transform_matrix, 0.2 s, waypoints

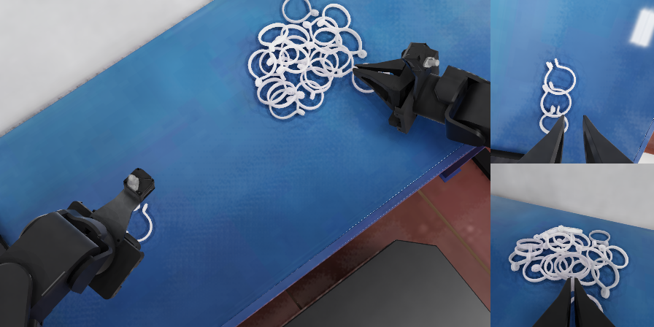R 521 -201 44, 87 38 -32, 40 -92 1, 3. L 511 204 72, 3 -23 -97, -96 -26 3, 19. Base. Camera 328 143 885, 21 -15 -97, -59 -80 0
right matrix: 0.288 0.399 0.871 0.521 0.135 -0.917 0.375 -0.201 0.948 0.009 -0.318 0.044; gripper: 0.003
left matrix: 0.261 -0.965 0.034 0.511 -0.938 -0.262 -0.227 0.204 0.228 0.027 -0.973 0.072; gripper: 0.019
base: 0.000 0.000 0.000

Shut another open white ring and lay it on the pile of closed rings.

right matrix: 0.288 0.399 0.871 0.521 0.135 -0.917 0.375 -0.200 0.948 0.009 -0.318 0.045; gripper: 0.000
left matrix: 0.259 -0.965 0.045 0.516 -0.941 -0.263 -0.214 0.211 0.218 0.013 -0.976 0.065; gripper: 0.020
base: 0.000 0.000 0.001
